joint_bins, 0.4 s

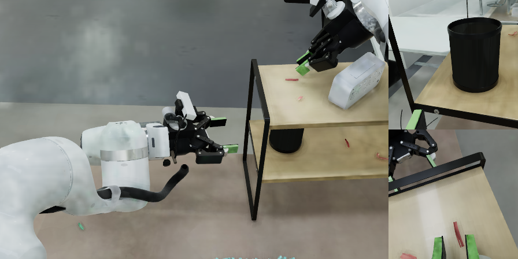R joints 15 23 -17 -61 44 90 -76, 684 -210 391, 10 60 -79, 99 -16 0, 22. L joints -31 20 5 -105 -112 129 132, 634 -62 220, 30 -94 -15, -95 -30 0, 87. Camera -196 -6 1075, 70 3 -71, 4 -100 0

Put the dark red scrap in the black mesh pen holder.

122 133 128 135 131 122 123 63 127 132 126 132 120 127 133 255
